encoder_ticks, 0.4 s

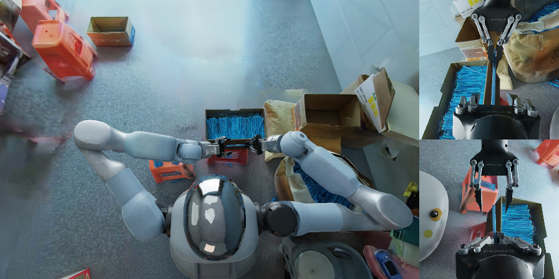R joints -144 -1 108 132 29 -22 -48, 333 -162 650, 23 51 -83, 95 6 31, 6. L joints -47 -54 91 -131 -77 26 -16, 333 -101 637, 27 -65 -71, -95 -6 -31, 56. Camera 46 3 1677, 30 1 -95, -2 -100 -1
412,2041,3282,3553,2373,1795,1506,6,1511,1432,3087,552,1175,2341,1861,56

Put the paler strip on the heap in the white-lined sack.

412,2041,3282,3553,2373,1795,1506,0,1511,1537,3159,522,1224,2326,1868,60
